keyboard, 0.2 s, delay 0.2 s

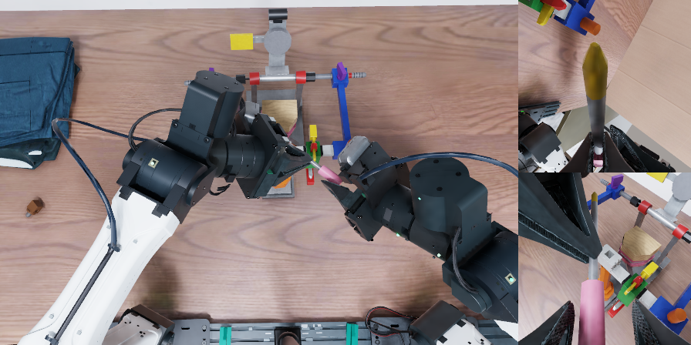R 110 590 205, -61 52 60, 66 -9 75, 36. L 62 588 229, 83 54 17, 40 -77 49, 5. Camera 891, 0 94 33, 100 0 0

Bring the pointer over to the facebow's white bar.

R> d2 r5 s2 i1 e1 x6 L> x5
